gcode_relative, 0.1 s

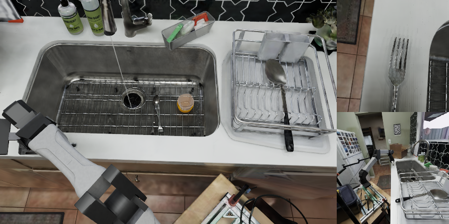R 586 90 274, 44 26 -86, 76 -62 20, 31. Camera 150 0 1001, 33 -31 -89, -69 -73 0

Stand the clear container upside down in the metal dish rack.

G91 G1 X0.6 Y0.2 Z0.9 A0.0 B0.0 C0.0 S30.9
